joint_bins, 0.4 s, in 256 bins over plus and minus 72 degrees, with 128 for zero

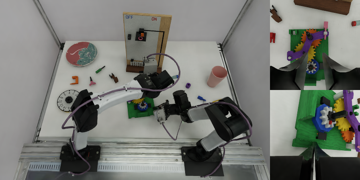R joints 27 91 21 25 -44 -80, 243 -81 27, 14 85 -51, 76 24 61, 2. L joints -61 111 99 -50 -49 -53, 314 -23 175, 80 12 -59, 11 -99 -5, 31. Camera -169 18 962, 49 2 -87, 1 -100 -1

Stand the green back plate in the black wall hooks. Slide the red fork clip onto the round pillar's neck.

130 134 141 112 113 163 77 160 127 119 129 161 151 90
